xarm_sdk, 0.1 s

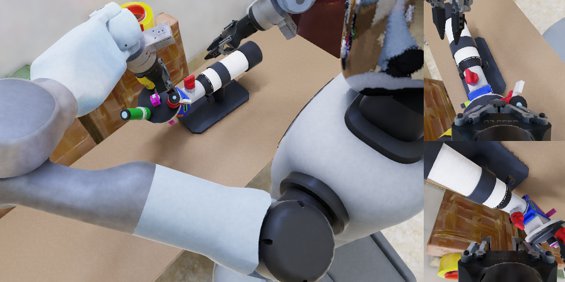R 487 -149 714, 54 44 -71, -56 83 9, 37. L 464 8 693, -3 -37 -93, -87 47 -15, 0. Camera -15 357 1415, 36 -37 -86, -72 -70 0
right.set_servo_cartesian([486.7, -149.2, 714.1, 172.8, 44.0, -151.1])
right.set_gripper_position(307)
left.set_servo_cartesian([464.3, 8.2, 693.2, -170.7, -19.6, -121.5])
left.set_gripper_position(0)

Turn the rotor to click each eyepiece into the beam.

right.set_servo_cartesian([486.6, -149.2, 714.0, 172.7, 44.0, -151.2])
right.set_gripper_position(306)
left.set_servo_cartesian([453.4, 18.5, 689.2, -170.8, -19.7, -121.6])
